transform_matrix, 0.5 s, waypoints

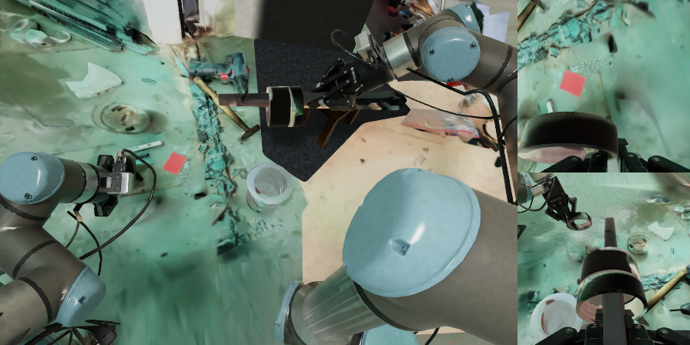R 509 -211 280, 0 71 -71, 100 0 0, 23. L 365 229 113, 37 -14 -92, -92 2 -38, 13. Camera 11 5 866, 46 -12 -88, -5 -99 11
right matrix: -0.002 1.000 -0.002 0.509 0.707 0.003 0.708 -0.211 0.708 0.000 -0.707 0.280; gripper: 0.023
left matrix: -0.078 -0.924 0.374 0.365 -0.989 0.025 -0.144 0.229 0.124 -0.381 -0.916 0.113; gripper: 0.013

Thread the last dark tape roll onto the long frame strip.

right gripper: 0.000
left matrix: -0.463 -0.537 0.706 0.451 -0.858 0.071 -0.509 0.139 0.223 -0.841 -0.493 0.171; gripper: 0.000
